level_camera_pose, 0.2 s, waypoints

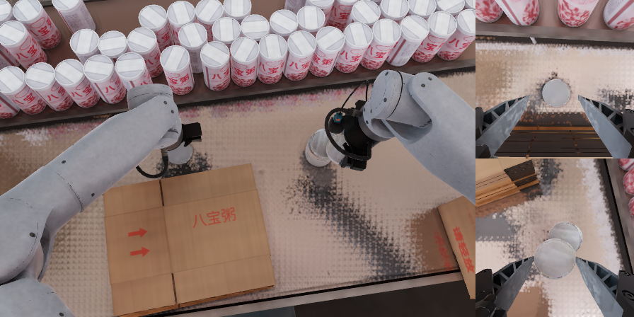R 226 846 298, -16 99 3, 16 0 99, 65. L -147 900 325, -3 99 17, 98 0 18, 82. Camera 957, 0 95 31, 100 0 0
R556712324484599503516500599065 L463725331497599517598500518082

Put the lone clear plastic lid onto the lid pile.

R556711325484599503516499599054 L463725331497599517598500518083
